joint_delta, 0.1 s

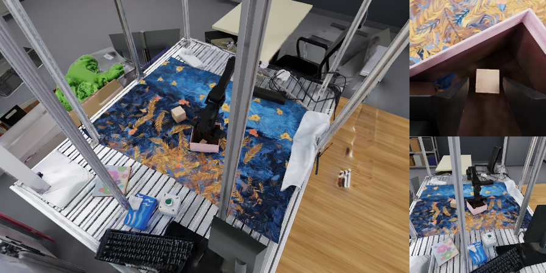R joints 4 153 134 -39 2 7, 631 41 37, 53 1 -85, -5 -100 -4, 45. Camera 1243 407 1030, -51 -31 -80, -51 86 0

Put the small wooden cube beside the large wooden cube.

R500497491505499500456
